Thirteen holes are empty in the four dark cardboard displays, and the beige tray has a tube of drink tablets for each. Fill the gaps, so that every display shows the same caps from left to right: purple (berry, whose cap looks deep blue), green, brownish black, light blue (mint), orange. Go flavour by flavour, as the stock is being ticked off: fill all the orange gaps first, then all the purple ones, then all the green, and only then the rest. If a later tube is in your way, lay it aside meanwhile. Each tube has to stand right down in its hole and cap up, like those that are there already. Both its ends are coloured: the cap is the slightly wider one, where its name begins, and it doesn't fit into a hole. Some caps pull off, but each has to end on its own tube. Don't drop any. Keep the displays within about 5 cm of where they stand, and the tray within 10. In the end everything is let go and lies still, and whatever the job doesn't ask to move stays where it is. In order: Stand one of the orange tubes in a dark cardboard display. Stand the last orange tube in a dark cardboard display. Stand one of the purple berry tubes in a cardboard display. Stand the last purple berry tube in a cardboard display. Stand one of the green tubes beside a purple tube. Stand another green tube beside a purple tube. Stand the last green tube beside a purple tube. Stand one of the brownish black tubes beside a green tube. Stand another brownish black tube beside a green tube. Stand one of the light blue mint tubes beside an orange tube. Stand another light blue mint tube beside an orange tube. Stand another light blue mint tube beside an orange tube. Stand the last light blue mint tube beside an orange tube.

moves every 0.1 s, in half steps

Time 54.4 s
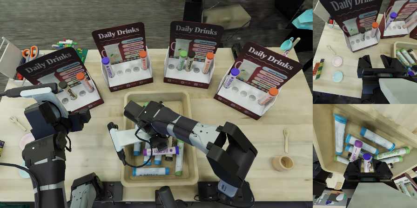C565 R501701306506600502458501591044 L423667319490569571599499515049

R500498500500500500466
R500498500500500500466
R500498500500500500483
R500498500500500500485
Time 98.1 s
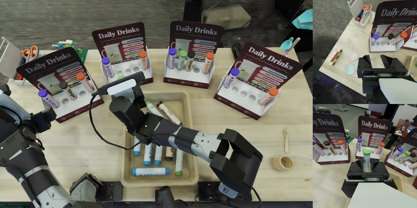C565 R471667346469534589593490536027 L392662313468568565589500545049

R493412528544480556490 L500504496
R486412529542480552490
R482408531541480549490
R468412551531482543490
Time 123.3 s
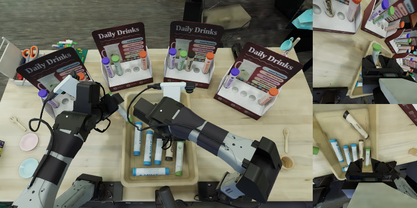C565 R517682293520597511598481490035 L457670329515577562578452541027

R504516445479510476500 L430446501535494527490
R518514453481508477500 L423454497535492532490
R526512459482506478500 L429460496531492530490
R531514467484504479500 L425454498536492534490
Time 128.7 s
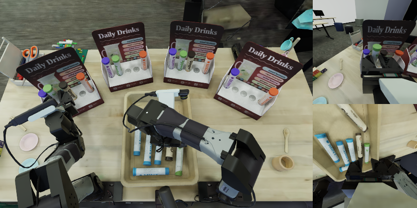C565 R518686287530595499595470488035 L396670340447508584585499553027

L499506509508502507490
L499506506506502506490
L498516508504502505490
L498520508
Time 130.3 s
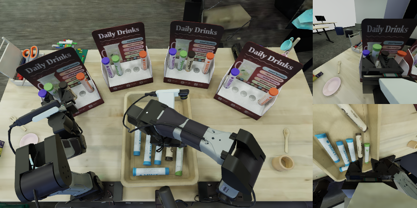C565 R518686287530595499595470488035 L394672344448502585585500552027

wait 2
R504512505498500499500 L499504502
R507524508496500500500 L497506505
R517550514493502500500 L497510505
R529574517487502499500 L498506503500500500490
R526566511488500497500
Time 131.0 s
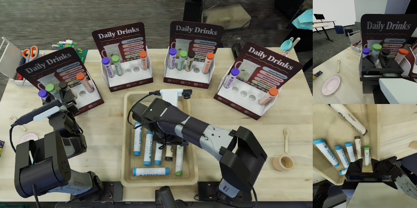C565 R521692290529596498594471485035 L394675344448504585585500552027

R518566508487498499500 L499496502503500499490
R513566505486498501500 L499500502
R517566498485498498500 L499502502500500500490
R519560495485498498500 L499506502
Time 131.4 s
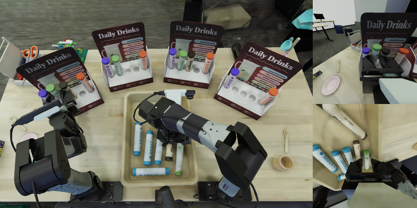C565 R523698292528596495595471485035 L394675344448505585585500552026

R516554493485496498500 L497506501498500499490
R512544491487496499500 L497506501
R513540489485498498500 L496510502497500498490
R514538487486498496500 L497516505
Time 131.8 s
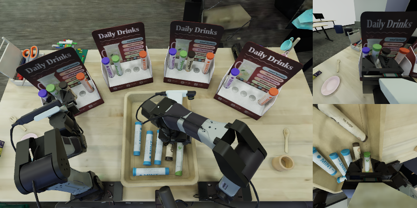C565 R524701293527596494595472485035 L394676345448505585586500552026

R512536486486498496500 L497518505
R511534485488498497500 L497518505495500497490
R509534484488498497500 L497510505
R507532483488498497500 L497510505497500498490
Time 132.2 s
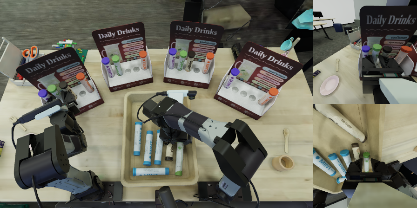C565 R525701293527596493595472485035 L394679345448508585586501552026

R506532485488498497500 L495516504
R505532484488498497500 L496516502
R504530486490498497500 L496514502
R502530485490498497500 L497506501
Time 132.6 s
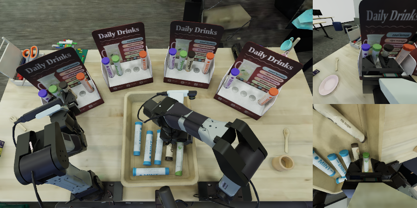C565 R526702293528596493595472486035 L393681346449510585586501552026

R502530485490498497500
R502530485490498497500
R502530485490498497500
R504530486490498497500
R504530486490500497500
R504530486490500497500
R502530485490498497500
R502530485490498497500
R502530485490498497509 L500500500498500499514
R502530485490498497509 L500500500498500499514
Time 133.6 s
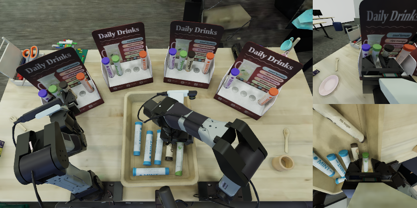C565 R526701293529596493595470486040 L393681346448510585586501552033

R501530487491500499505 L500500500498500499511
R495532488490500501500 L502504497
R494532487490500501500 L502506497
R494532487490500501500 L502506497
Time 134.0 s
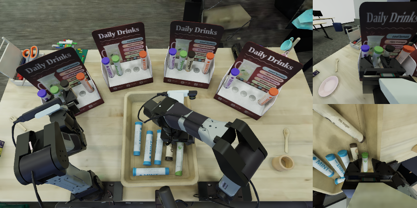C565 R527701293529595493594470486042 L393680346448509585586501552038

R486504492495500504500 L509512484495498497500
R480474498498500508500 L513518473491498495500
R476446502502500508492 L517520466490498494500
R476418505505500507492 L520524465489498491500
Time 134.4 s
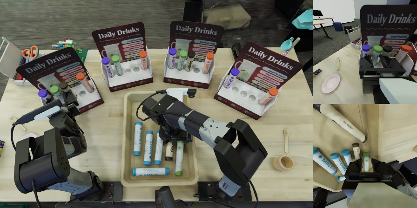C565 R524698295526596494595474485038 L394679343448509585586501552038

R488414497503500502495 L519526472489498491500
R497426477502498497500 L518532469485496489500
R501442462502496489500 L521534468482498487500
R494452443504494486500 L519524474480498486511
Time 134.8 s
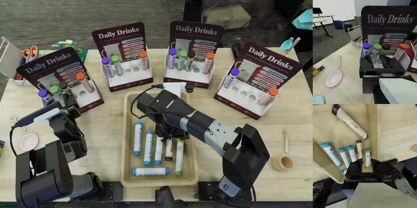C565 R520689294524597498596476487035 L396678340448513584585500552041

R483454437510492487500 L515516481480498486511
R492468454507496488500 L519526479472500484506
R508482474503502488500 L518534476469500482500
R521496496501506491500 L524538470464500479500
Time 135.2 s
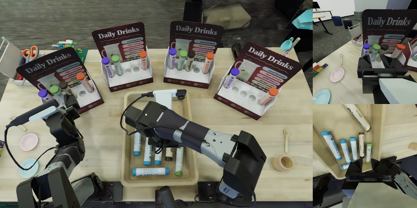C565 R516686287527596501596473491035 L398675336449520583585500552048

R522506506500506493500 L529544466460502477500
R520508505500504493500 L534544462457504478500
R517506503500502493500 L538544458456506477500
R513504501500502493500 L549536455453512477500
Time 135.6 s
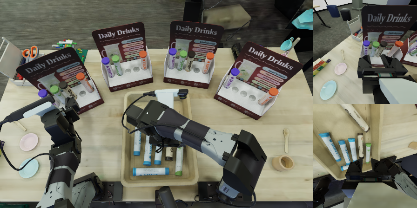C565 R517686287528596501596473490035 L401674332451535580586501552049

R513504501500500493500 L559528453453518477500
R513504501500500493500 L571516453454528480500
R513504501500500493500 L577512454453536482500
R513504501500500493500 L565522464460532486500
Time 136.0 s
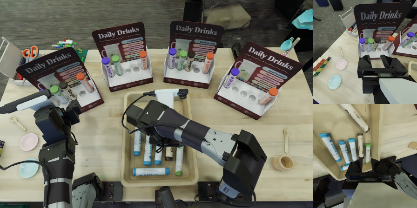C565 R517686288528596501596472490035 L408669327463549579591501542049

R512504500499502495500 L561522466463530488500
R510504499 L558524467466530487500
R508502498 L555510469471528490500
R506502497 L543502478479522492500
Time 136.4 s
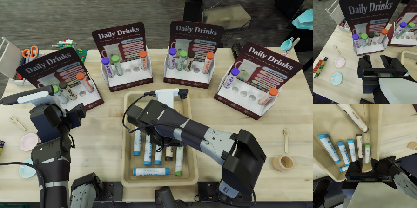C565 R518687288530596501595471489035 L415668323476560576596501529049

R505500496 L537504480482520494500
R502500497 L532506481484518495500
L531504483484516495500
L527498485489514496500
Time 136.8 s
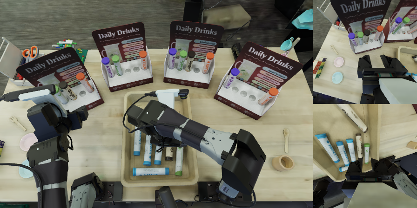C565 R519687288530595500595470489035 L419667321482565574597501523049

L523498488490512497500
L523500488490512497500
L523500488489514496500
L520498489490512497500
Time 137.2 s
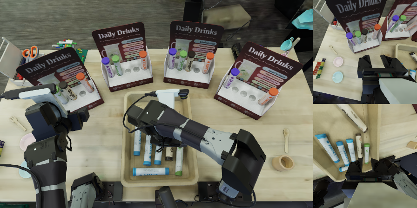C565 R519687287530595500595470489035 L421666320486567573598500518049

L516500493492508498500
L510508494492506498500
L509508496494504499500
L508506498495504497500
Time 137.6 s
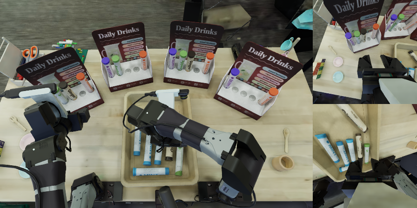C565 R519687287530595500595470489035 L422666319488568573599500517049

L507506500
L505504499
L504504500
hold
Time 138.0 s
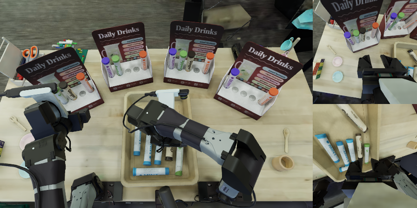C565 R519687287530595500595470489035 L423666319489569571599499516049

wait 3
R502484489501500505500
R504470477504500509500
R509454457504502516500
R513440438504502525500
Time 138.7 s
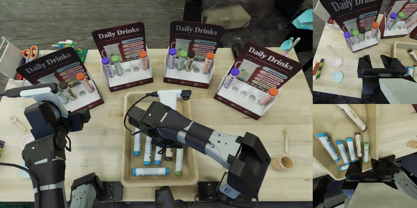C565 R519684285527596502596473488035 L423666319489569571599499515049

R512448435501500526500
R511464442499500522500
R504496456496502514500
R498518467495502509500
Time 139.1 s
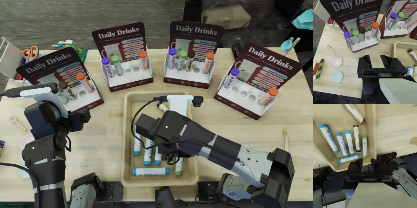C565 R522679277519598502597481488035 L423666319489569571599499515049

R493528480496502507500
R484528491500500512500
R479524497502500513500
R478518499504500514500
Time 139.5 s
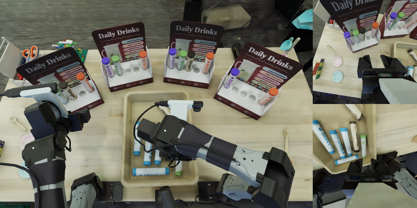C565 R523684275521598500597479487035 L423666319489569571599499515049

R478514499504500514500
R480510498502498513500
R480510498502498513500
R480512498502498513500
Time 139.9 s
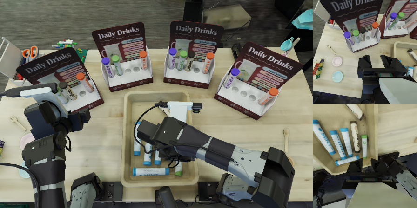C565 R523686275520598500597480487035 L423666319489569571599499515049

R482512499503498511500
R483506497503498511500
R482500499503498511500
R484498500503498511500
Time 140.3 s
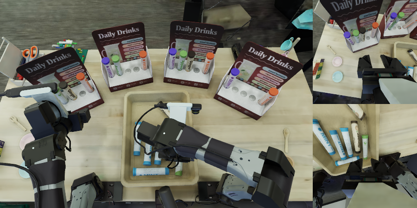C565 R522688275519598501597481487035 L423666319489569571599499515049

R487498499501500510500
R487498499501500510500
R488496497502498508500
R492496498501498505500
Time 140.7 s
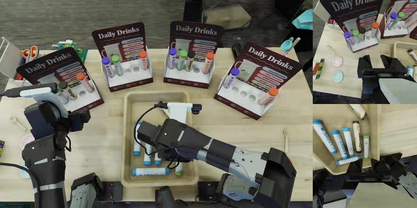C565 R521688275516599501598484488035 L423666319489569571599499515049

R497498498
R498502499
hold
hold
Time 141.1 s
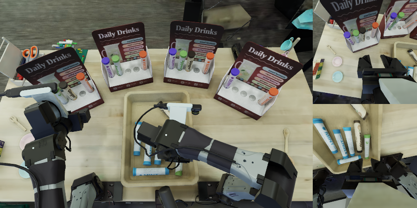C565 R520688275515599502598485488035 L423666319489569571599499515049

hold
R503512499
R503524499
R505550496
R502562497
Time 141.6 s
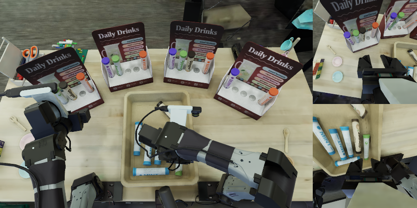C565 R522693274517599501598483488035 L423666319489569571599499515049

R498554499
R493544500503500506500
R489538503505500507500
R493536500504500505500
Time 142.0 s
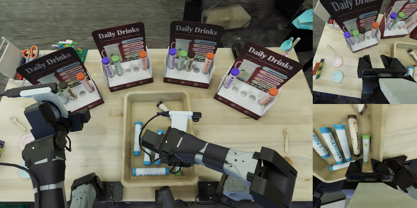C565 R524700273517598501598483488035 L423666319489569571599499515049

R493528500504500505500
R494522503504500505500
R495518504
R498516503
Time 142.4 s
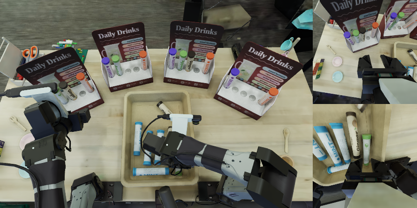C565 R524704272516599501598484488035 L423666319489569571599499515049

R496514502
R499514502
R500514500
R499510502
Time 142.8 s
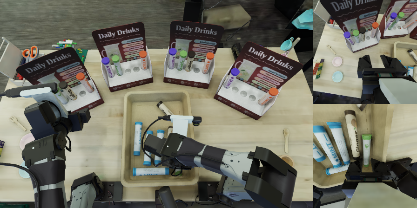C565 R524707272516599502598485488035 L423666319489569571599499515049

R499506502
R498502503
hold
hold
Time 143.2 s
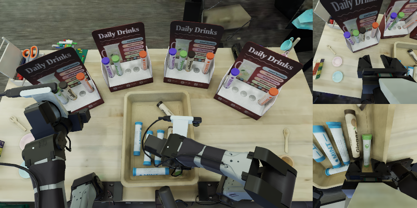C565 R524707272515599502598485488035 L423666319489569571599499515049

hold
hold
R499498502502500501475
R499498502500500500475
R501500503500500500484
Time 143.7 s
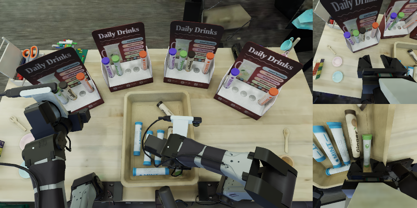C565 R524707272515599502598485488027 L423666319489569571599499515049

R501500503501500498484
R501498503501500498484
R495476504502500501490
R490454506
R491426508504494505490
R493408512509486508490
R501408514509482505490
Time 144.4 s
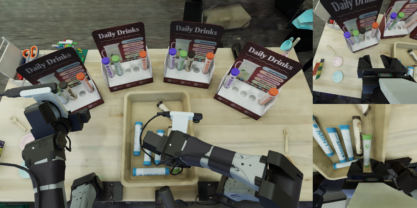C565 R521698274509599505599491489027 L423666319489569571599499515049

R506412517506482501490
R515426518501488498490
R525434517498496499490
R550438517497506501490
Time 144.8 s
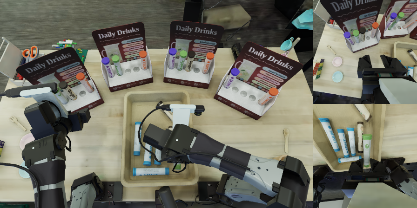C565 R522687276507600507600494492027 L423666319489569571599499515049

R566438517496512502490
R579448520494514506490
R582458522492512507490
R567470516492508507490
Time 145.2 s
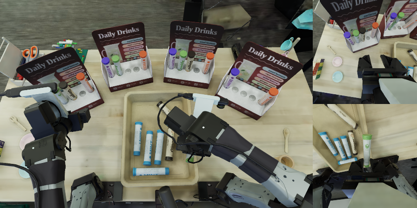C565 R534680281505600506598497479027 L423666319489569571599499515049

R564486516492504507490
R565496519493502508490
R563502523495502509490
R565518519496500507490
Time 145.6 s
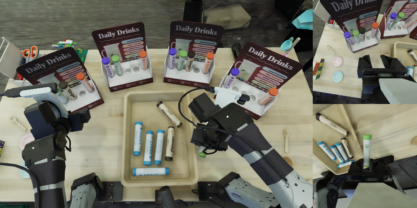C565 R545679285502600504595499470027 L423666319489569571599499515049

R560530521496496507490
R543530518498494508490
R532540521502494508490
R526550522504494509490
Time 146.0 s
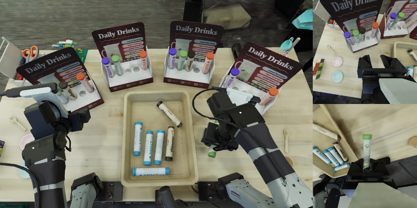C565 R555685286502600500594498467027 L423666319489569571599499515049

R527568513503498506490
R523570504501498505490
R510554506504496505490
R502546513509496505490
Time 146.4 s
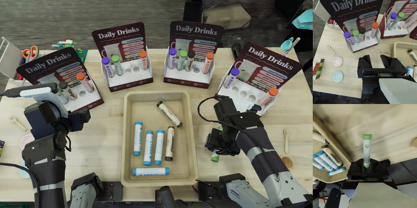C565 R559696283502600496594497465027 L423666319489569571599499515049

R498540520510496506490
R496540519509498505490
R497532517507498504490
R494526518507498504490
